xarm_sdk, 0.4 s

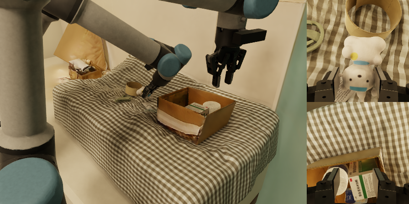R 565 -245 405, 0 1 -100, -97 22 0, 40. L 635 169 182, -11 60 -79, 98 18 0, 41. Camera -44 -591 699, 60 64 -48, 73 -69 0
right.set_servo_cartesian([564.5, -245.1, 405.3, 179.8, 0.4, -102.9])
right.set_gripper_position(402)
left.set_servo_cartesian([635.1, 168.5, 182.2, 179.7, -37.6, 100.7])
left.set_gripper_position(405)

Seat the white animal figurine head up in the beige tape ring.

right.set_servo_cartesian([564.5, -245.2, 405.5, 179.9, 0.4, -102.9])
left.set_servo_cartesian([635.4, 192.5, 254.3, 181.1, -11.9, 101.8])
left.set_gripper_position(4)
